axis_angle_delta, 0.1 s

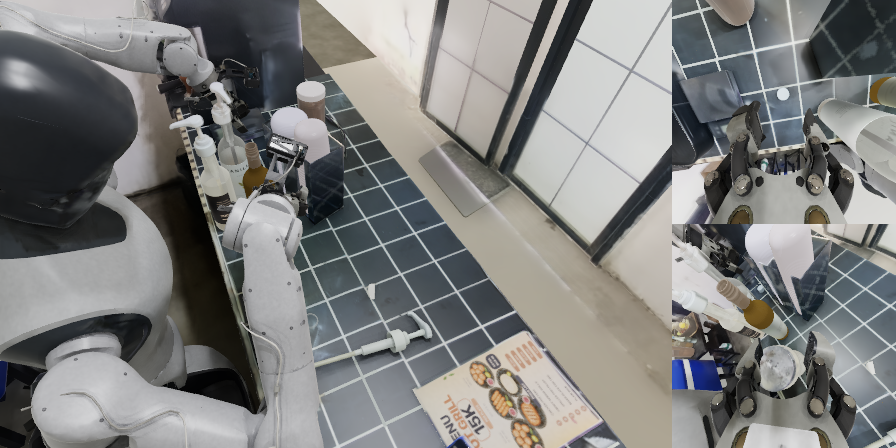R 383 39 264, 33 78 -52, 80 -53 -29, 61. L 384 453 157, 43 -8 -90, -17 -99 1, 54. Camera 261 -528 852, 25 59 -77, 92 -39 -1

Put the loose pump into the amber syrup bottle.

right position: 2.0 -3.2 -1.1; rotation: -0.16 0.69 -0.70 8.7; gripper: 6.2
left position: 0.0 0.0 0.0; gripper: 5.5
